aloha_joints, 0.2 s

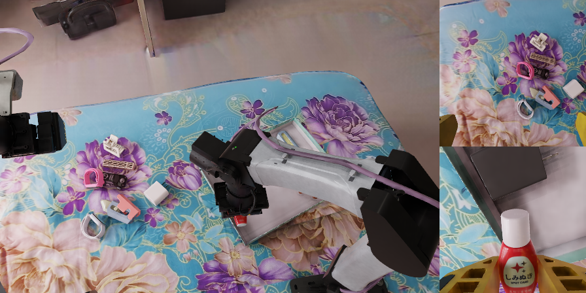R joints 45 90 61 -62 0 47, 181 -65 79, -2 -1 -100, -4 -100 1, 27. L joints 12 78 99 -84 5 11, 276 295 313, 48 2 -88, 1 -100 -2, 94. Camera -81 19 808, 51 -8 -86, -15 -99 0
[0.216, 1.353, 1.734, -1.462, 0.086, 0.188, 1.00, 0.790, 1.573, 1.067, -1.085, -0.005, 0.824, 0.29]

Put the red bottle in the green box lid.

[0.216, 1.353, 1.734, -1.462, 0.086, 0.188, 1.00, 0.513, 1.419, 0.946, -1.099, 0.005, 0.223, 0.22]
